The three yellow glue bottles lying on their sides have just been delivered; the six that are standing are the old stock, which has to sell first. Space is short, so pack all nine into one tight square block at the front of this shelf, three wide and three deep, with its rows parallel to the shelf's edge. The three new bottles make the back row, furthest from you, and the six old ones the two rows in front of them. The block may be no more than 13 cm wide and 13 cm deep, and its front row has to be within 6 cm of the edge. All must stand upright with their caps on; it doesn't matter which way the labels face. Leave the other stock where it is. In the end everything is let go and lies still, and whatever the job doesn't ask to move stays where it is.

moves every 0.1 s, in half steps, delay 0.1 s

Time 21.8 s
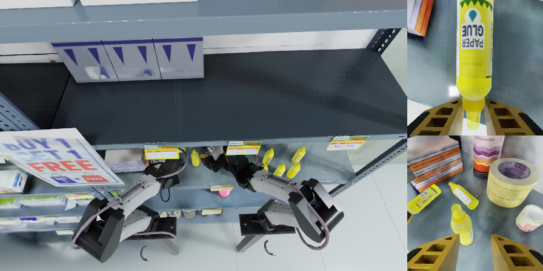C559 R498718363432545558565500576031 L455742344485591539594501534019

R560484493501492506500 L503474523508520530490
R567482496501492506500 L506474523508520530490
R564474494503492507500 L506472523509522532490
R562468489503492505500 L506470523509522532490
R560462489505492505500 L506466523509522532490
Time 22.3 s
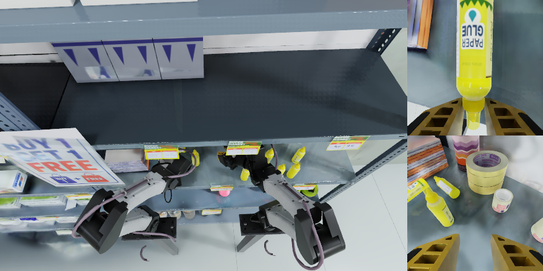C559 R516717365435547560570504572031 L456742344475587542596517521019

R560454489509494505500 L508464526509520532490
R560444491514494504500 L510464526509522532490
R560440489518494503500 L512464526509522532490
R561442487518496501507 L512462526509522532490
R561448483518498501507 L512462526511522532490
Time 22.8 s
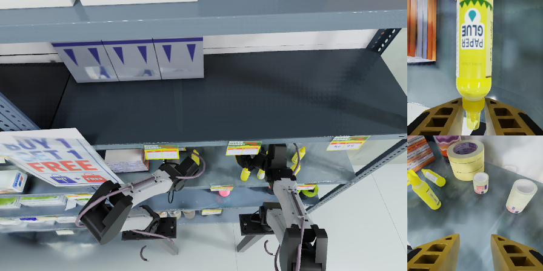C559 R534716362441551562575508565033 L456739345465582545593536507019

R561450483520498499500 L514462526512522530490
R561454483521500497500 L514460525509522532490
R562456481523500494500 L516458527509522532490
R563458484524500492500 L518458527512522530490
R567458486524502490506 L518456527511522532490
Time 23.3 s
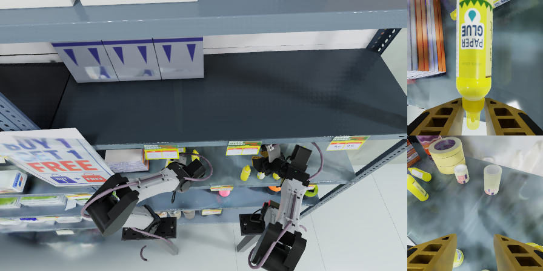C559 R551714357449552568583509555037 L458736347457574551585552495019

R570458491524502490506 L518456525509522532490
R572462493522502487500 L520454525511522532490
R576464496523500485500 L522452526512522530490
R578466496521500485500 L522450526512522530490
R580468496521502483500 L524450528512522530490
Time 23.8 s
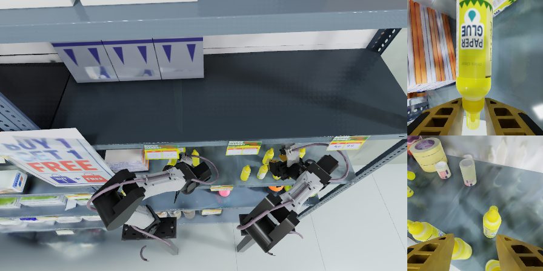C559 R568713353457553574589509545043 L459732348451565558572568484019

R582476493519502483500 L526446528509524532490
R581484486517502484500 L528444529509524532490
R581490484515502484500 L528440529509524532490
R572508479514502486500 L530438527509522532490
R561524471512500490500 L530436527509522534490
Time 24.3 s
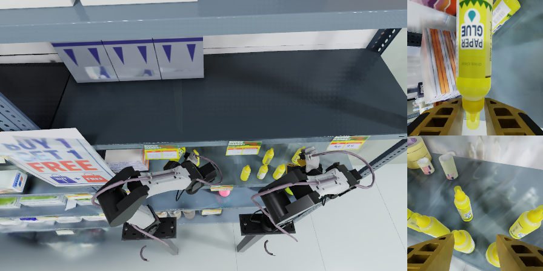C559 R585713348464552577592506538043 L462725351448556564555580475019

R554536464509500493500 L532436529509524532490
R538520478508498489500 L536426530509526536490
R521502493508496485500 L540416530506530541490
R512488504508496487500 L548414530505532543490
R509486505507498493500 L552416528503534545490
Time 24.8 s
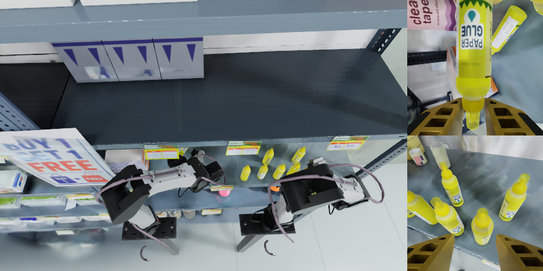C559 R592720343465551579593505538043 L466715354447545571532589467019

R509486505505500495500 L557424523501536547490
R509486505505502497500 L562432520499536546490
R507490505 L565442512497536546490
R505492505 L567450508497536546490
R503492505 L566462504493534545490
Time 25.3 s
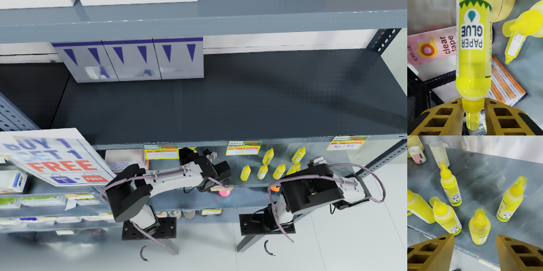C559 R592719343466551579592503538043 L475705356453536580499591459019

R504494503 L562470502491532547490
R502496502 L559482499489532547490
L555492498487530545490
L551498500485528544490
L552504502485528544490
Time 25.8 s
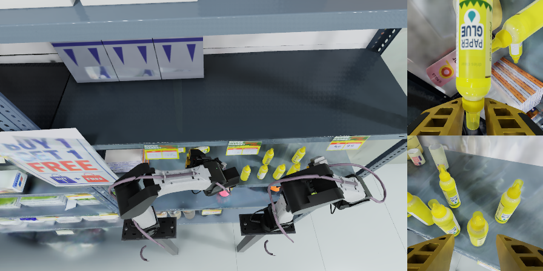C559 R593718343466550580593502538043 L484705355459533585465580452019

L550508504483528544490
L550510506481528546490
L545514507478526547490
L545516507477526547490
L547516509477526547490
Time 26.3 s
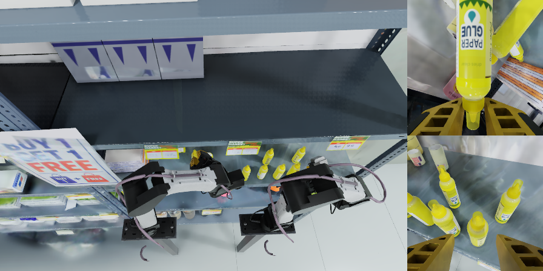C559 R593718343466550580593503538043 L490710356463535586438560449019

L547516509477526545490
L543516511477526547490
L541516512475526547490
L538512514475524547490
L536512514475524547490
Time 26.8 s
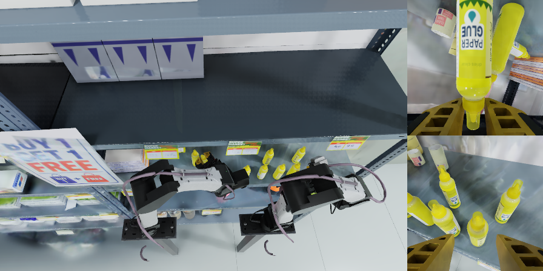C559 R593718343466550580593502538043 L496716358465539585418531452019

L530510515477524545490
L522508516477522545490
L513502522485516532490
L510502526491510519490
L506500525496504510490
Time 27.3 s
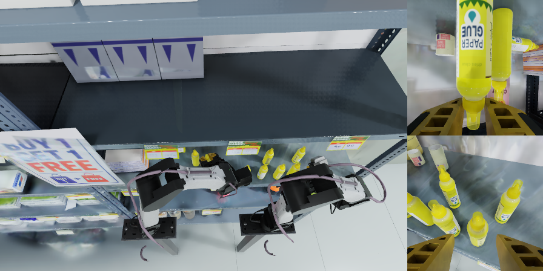C559 R593718343466550580593502538043 L499719360467543584408504461019

L501502522498502510490
L499502522499502506490
L497506522
L493508517499500508490
L494504511499500508490
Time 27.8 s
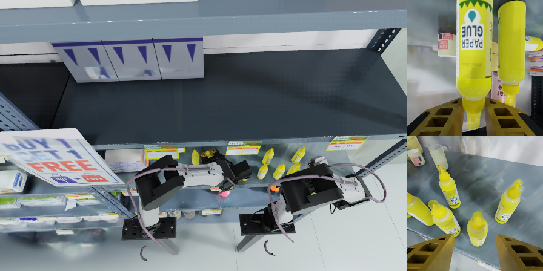C559 R593718343466550580593502538043 L500720364467544584407502463019

L497502508
L499502504
L497502504
L497502504
L497502504
L497502504
hold
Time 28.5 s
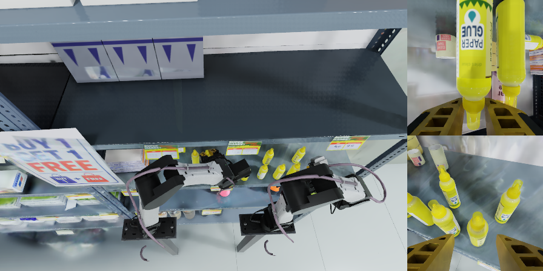C559 R593718343466550580593502538043 L499720364466544583407500463019

hold
hold
hold
hold
L499502506
L497506508502500498490
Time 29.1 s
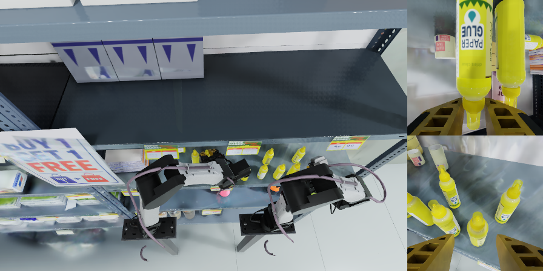C559 R593718343466550580593502538043 L499721365466543584407500463019

L493510509
L491512509502502502490
L493508505
L494502501
L494502497
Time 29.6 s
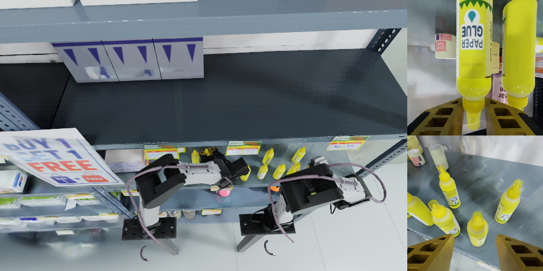C559 R593718343466550580593502538043 L499722367467541585407503463019

L496502497
L496502497
L496502497
L496502497
L498502498
hold
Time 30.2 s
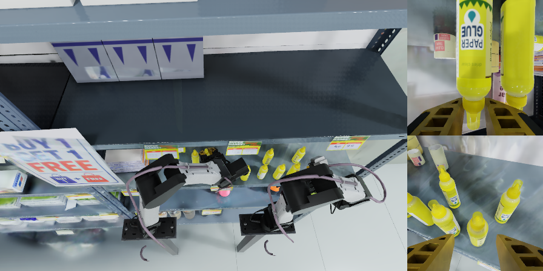C559 R593718343466550580593502538043 L498722367467541585407501463019

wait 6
L500502498498500500514
L502502498498500500513
L502500498500500498509
L504494503
L502492502
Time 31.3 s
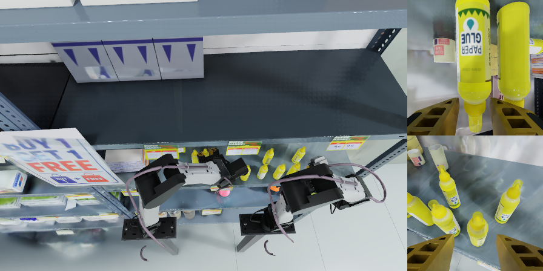C559 R593718343466550580593502538043 L498723367467543584407500463031

L502492502
L502478498
L503464496
L518460476505498497500
L535458457508498489500
L537464455511500467500
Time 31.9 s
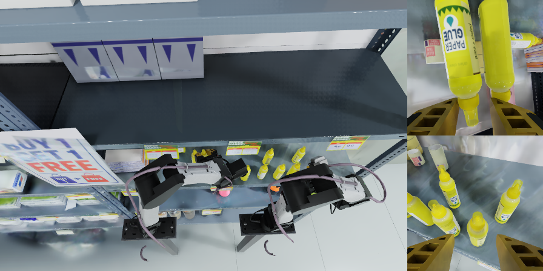C559 R593718343466550580593502538043 L496721364463543582408491463031

L528478462510500449500
L487488464503496444500
L460502457497496443500
L443520465492494444500
L435530474490492448500
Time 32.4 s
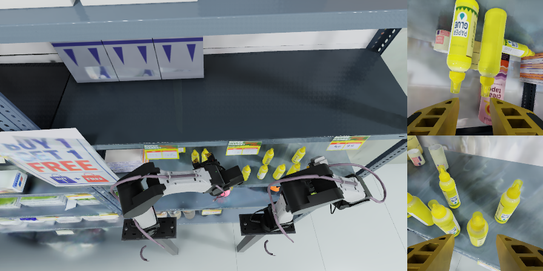C559 R593718343466550580593502538043 L493717356475549584410520462031

L454524483489494464500
L450528494487490464500
L447532502488488458500
L437536513487484453500
L442538519485486453500
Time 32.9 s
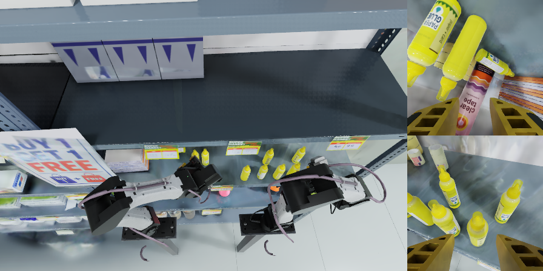C559 R593718343466550580593502538043 L480722355484558580423544453031

L451542527483490455505
L457544528483492455505
L463542527483494455505
L469540528481496453500
L473536528481496451500
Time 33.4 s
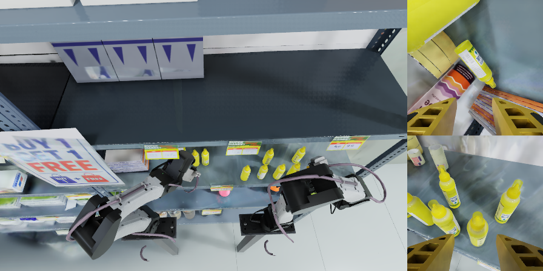C559 R593718343466550580593502538043 L465728362490566575449561440037

L478532527482496447500
L480532523482498447500
L487530518483500451500
L500524512486504459500
L506518511490506462500
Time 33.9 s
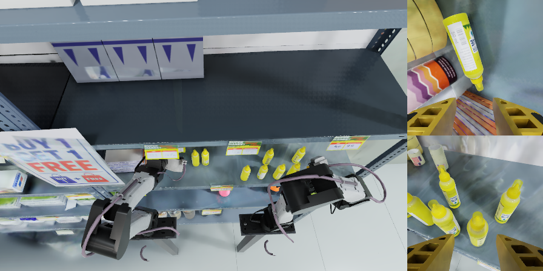C559 R593718343466550580593502538043 L453732368501573569477567429037

L506510515491504464500
L505506517493502469500
L507500517494502471500
L509490522498502473500
L510486528498500471500
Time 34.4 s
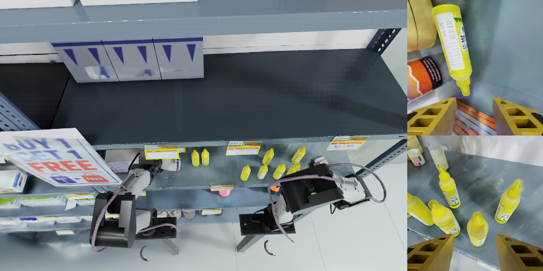C559 R593718343466550580593502538043 L450737368511577563489564424037

L510490528495498467500
L508494526492496462500
L511492522495498469500
L517488519497500477500
L518484517500502484500
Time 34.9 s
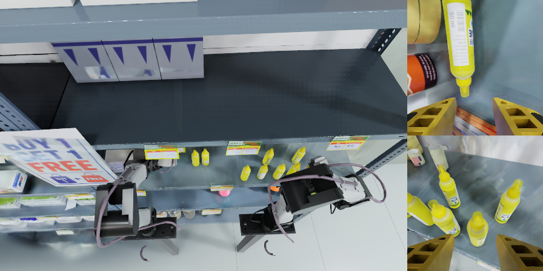C559 R593718343467550580593502538043 L449738371519578559501560420037

L514484516502502488500
L512486516502502490500
L510486516504502490500
L508490511501500492500
L505496505
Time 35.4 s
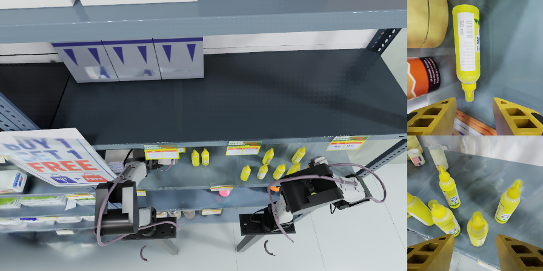C559 R593718343467550580593502538043 L450737372523577559503560420037

L503496505
hold
hold
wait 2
L498510510
L497518518
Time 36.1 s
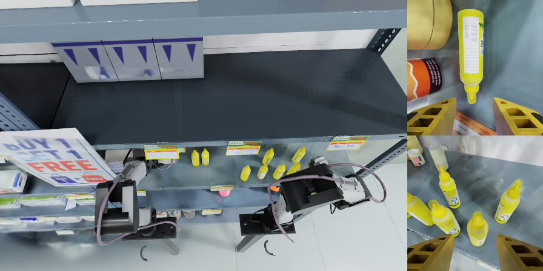C559 R593718343467550580593502538043 L451736373525576560505560420037

L497520522
L497518518
L498512516
L498510514
L498510514
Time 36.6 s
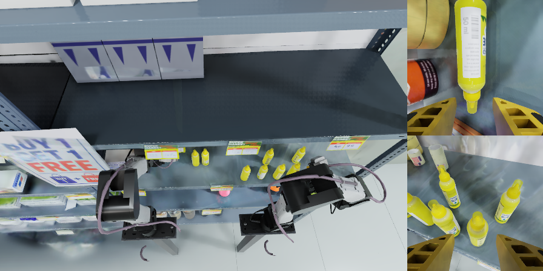C559 R593718343467550580593502538043 L451740376525577559505560420037

L498510516
L496510514
L497506508
L497502504
hold
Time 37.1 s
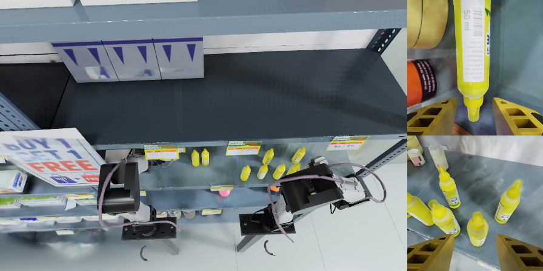C559 R593718343467550580593502538043 L450742378525577559505560420037

hold
hold
hold
hold
hold
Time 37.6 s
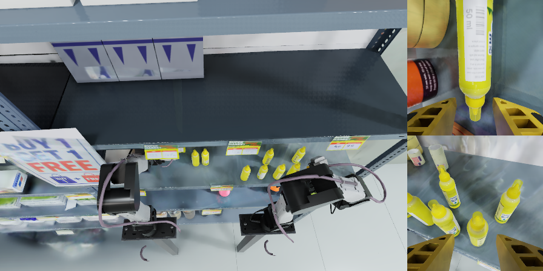C559 R593718343467550580593502538043 L450742379525577559505560420037

hold
L500506502500500502489
L501512506500500502489
L501516506500500502494
L499512504
L500506500
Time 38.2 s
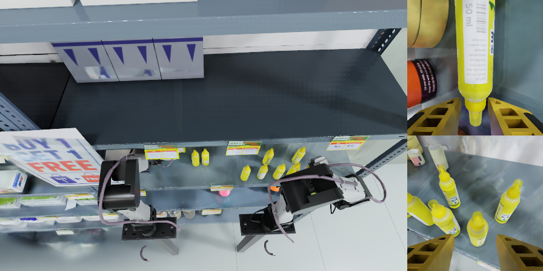C559 R593718343467550580593502538043 L450744380525576560505561421027

hold
hold
hold
L500502500500500502483
L500502500500500502483
L500502500500500500490
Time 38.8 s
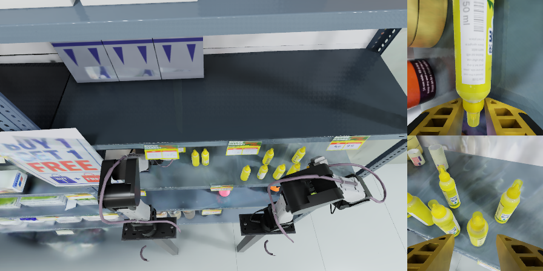C559 R593718343467550580593502538043 L450744380524576560505561421020

L500502500500500500491
L500502498500500500491
L503486496
L503470494
L510452475505500509490
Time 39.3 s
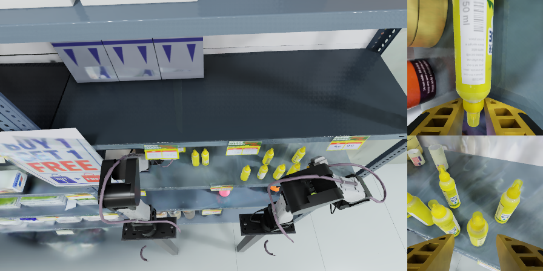C559 R593718343467550580593502538043 L450744380524577559505560420019

L515438466514502516490
L519430444524506528490
L517444418521506536490
L512466409518508543490
L507480418519508547490
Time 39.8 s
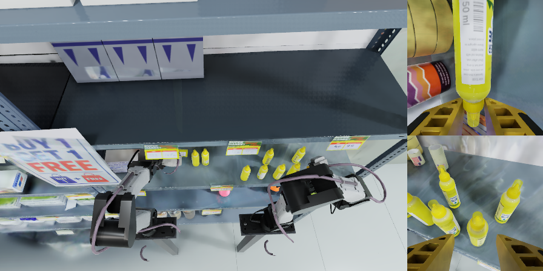C559 R593718343467550580593502538043 L454732369516574565492567426019

L513484429516508551490
L520482436516510553490
L533474457516508553490
L537472469516504553490
L545462487519500549490
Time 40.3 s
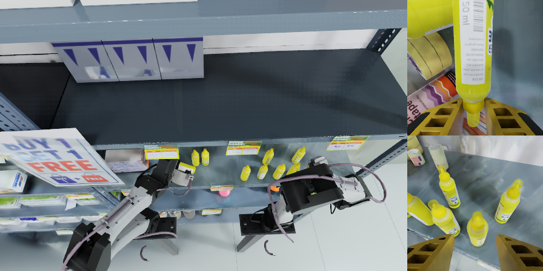C559 R593718343467550580593502538043 L465729354506572569458565437019

L552448504523498544490
L537450512522492528490
L540452514522494526490
L551454512522498530490
L549462510518500525490
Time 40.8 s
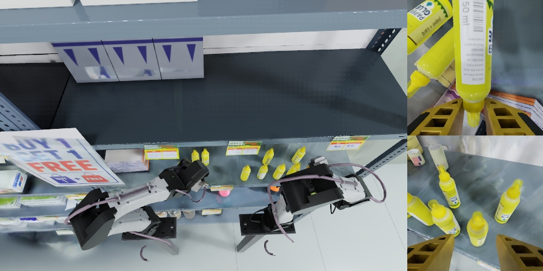C559 R593718343467550580593502538043 L477725352490568573435551444019

L553462510520500525490
L561460512520502529490
L557464511518502525490
L559462513520502525490
L564460516521504532490
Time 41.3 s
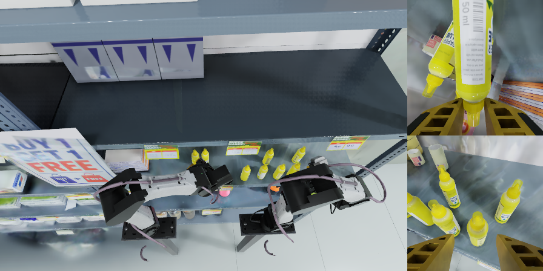C559 R593718343467550580593502538043 L489721353480561577422537450019

L554466515521504523490
L553468520522506526490
L555466525523506532490
L545472521520506527490
L541478525520506529490
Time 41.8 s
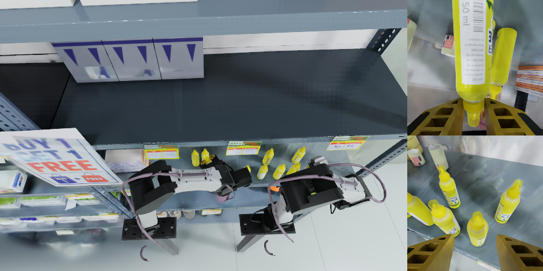C559 R593718343467550580593502538043 L502719356472550582414524456019

L536478526519506533490
L536482526519506533490
L527486524518508537490
L521484523518508539490
L515484521517506537490
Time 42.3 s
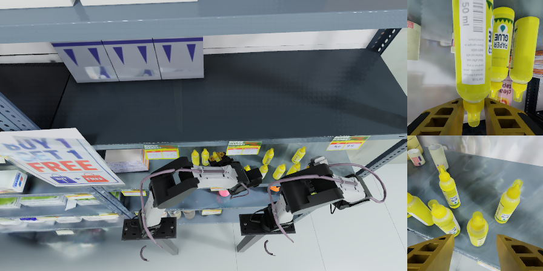C559 R593718343467550580593502538043 L508720361466539586409510459019

L509486520514504525490
L503488519512504512490
L501490518511504508490
L493494517509504509490
L483498518506502513490
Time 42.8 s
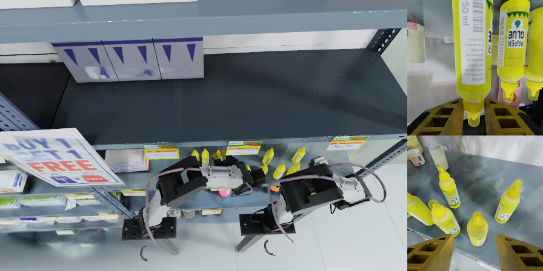C559 R593718343467550580593502538043 L512720363466532588407505462019

L477498515503500517490
L480490511504498515490
L483488505504500511490
L485488506507500509490
L485490506507498509490
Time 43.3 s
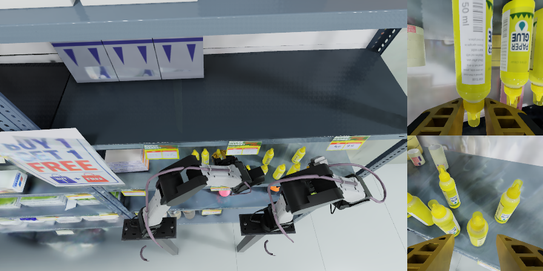C559 R593718343467550580593502538043 L512722365466532588407502463019

L483488503507498509490
L487490504505498505490
L491494503
L494496501
L496496499
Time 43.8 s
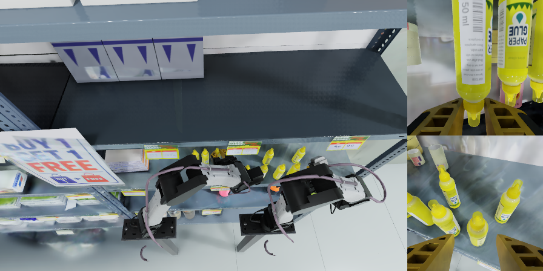C559 R593718343467550580593502538043 L510721365464528589407500463019

hold
hold
hold
R496508512 L500500502
R492514523 L500502502
R488514526 L499504504
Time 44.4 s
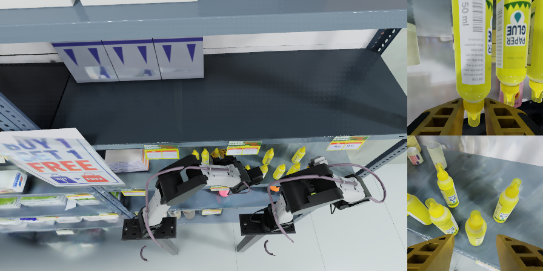C559 R594719344468551580593500537043 L510721365464528589407499463019

R482510526499500508500 L499504504
R484506524501502508500 L499504504
R486504522501502508500 L502504502
R487502520503502509500 L502502502
R487502520503500509500 L502502502
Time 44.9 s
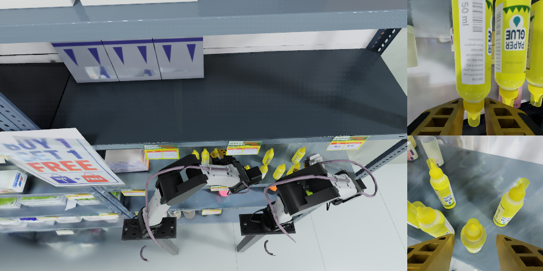C559 R592722348468552579593499537043 L509722366464528589407500462019

R487504520503500509500 L501504504
R487500516503500507500 L502502502
R488498510501500506500
R491494507501500506500
R493494507
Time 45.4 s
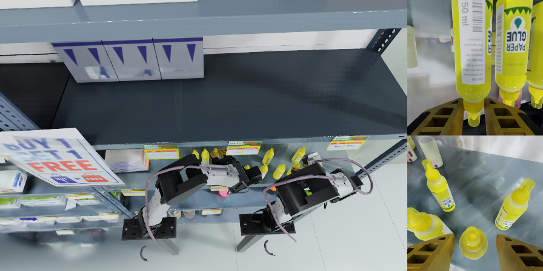C559 R591724350468552579593501537043 L509722366464528589407500462019

R493494507
R493494507
R495496505
R497496504
hold
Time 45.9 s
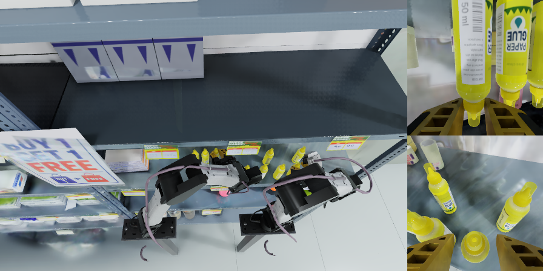C559 R591723350467551579593503537043 L509722366464528589407499463019

hold
hold
hold
R500500500500500500467 L500502500498500500514
R500500500500500500467 L500502500498500500513
